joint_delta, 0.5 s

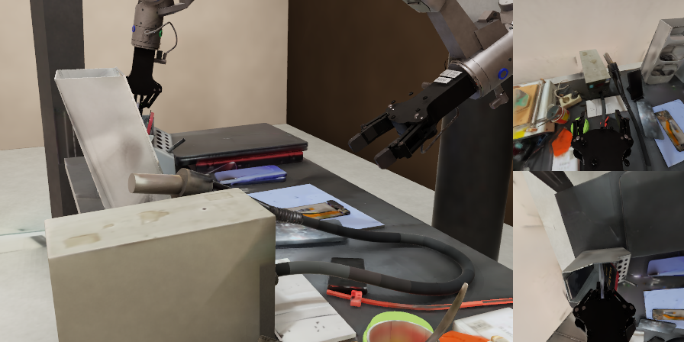R joints 50 25 -35 -37 130 -8 -69, 563 -364 160, 18 -4 -98, -97 17 -19, 6. L joints 36 14 3 -120 -8 28 1, 365 236 213, 81 -10 -57, -14 -99 -2, 70. Camera 709 778 384, -33 -90 -30, -94 34 0

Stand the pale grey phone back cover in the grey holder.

R500491500519500506514494
